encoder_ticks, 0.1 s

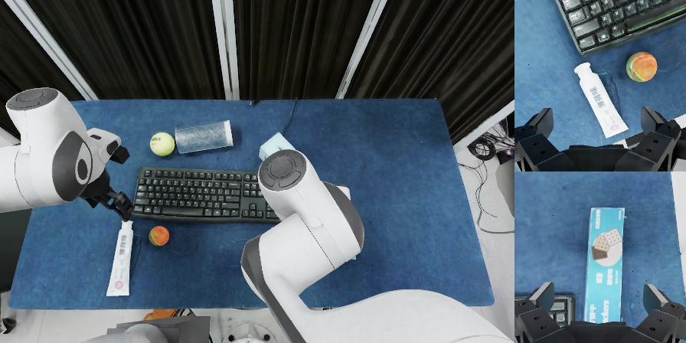R joints 5 -27 28 -167 -1 132 80, 269 -145 144, -5 -28 -96, -100 9 2, 85. L joints 18 -16 -8 -157 1 127 -11, 313 315 148, -25 0 -97, -39 -92 10, 85. Camera 109 -15 873, 38 -1 -92, 0 -100 1
2107,1741,2362,149,2036,3554,2959,85,2249,1869,1961,259,2054,3493,1919,85

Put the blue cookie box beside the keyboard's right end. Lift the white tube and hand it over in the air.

2079,1808,2418,152,1994,3597,3037,85,2270,1926,1951,264,2072,3525,1815,85
